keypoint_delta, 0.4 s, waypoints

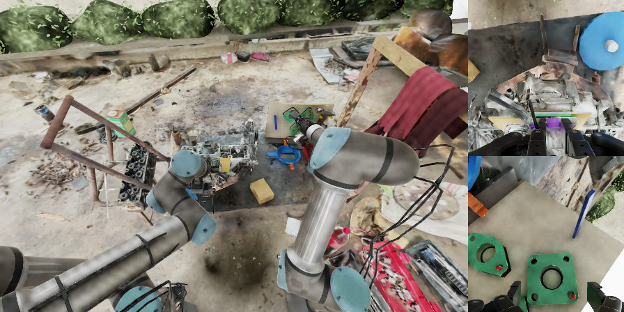R 312 704 828, -22 32 92, -65 -75 11, 79. L -132 701 495, 3 86 52, -100 1 3, 20. Camera 924, -1 77 63, 100 2 0

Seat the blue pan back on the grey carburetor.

R500500500497496500503503499 L499480452503501500494501500
